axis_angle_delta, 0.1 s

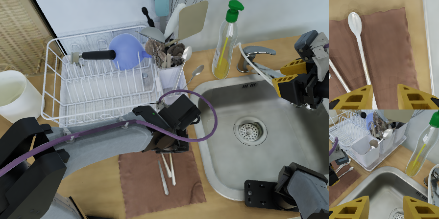R 210 -249 431, 65 57 -51, 66 -75 1, 30. L 186 -9 198, 22 -20 -96, -18 -97 16, 22. Camera -74 21 882, 48 -2 -88, -14 -99 -5

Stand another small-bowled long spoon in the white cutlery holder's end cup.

right gripper: 3.0
left position: 0.1 1.0 -0.4; rotation: 0.59 0.01 0.80 9.3; gripper: 2.2
